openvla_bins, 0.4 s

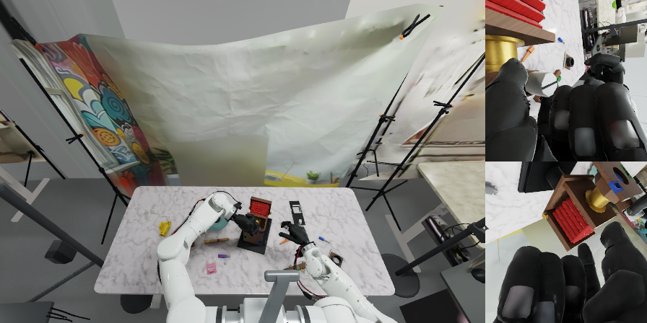R 206 360 1141, -94 -8 33, -29 70 -65, 26, tips 18 -136 208, 31 -156 193, 12 -122 113, 25 -126 115, 25 -115 98. L 65 331 1176, 49 18 86, 71 49 -51, 34, tips -18 145 192, -6 180 197, -9 130 109, -4 127 98, 8 126 85. Camera 1320, 1 -69 -73

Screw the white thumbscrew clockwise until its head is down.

128 128 128 128 128 128 78 128 128 128 128 128 128 128 128 128 128 128 128 128 128 128 128 125 128 128 89 86 103 128 128 128 128 128 128 128 128 128 128 128 128 128 128 128
